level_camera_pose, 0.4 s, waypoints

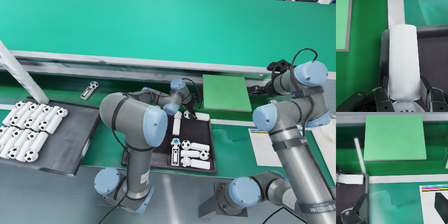R 438 621 534, 3 88 48, 100 1 -8, 87. L 199 962 645, 45 89 -4, -11 1 -99, 42. Camera 1039, 2 82 57, 100 -2 0
R609655383503588548600501492087 L550741411545589496489501401042

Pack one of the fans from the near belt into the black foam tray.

L550743411545589496489500401002
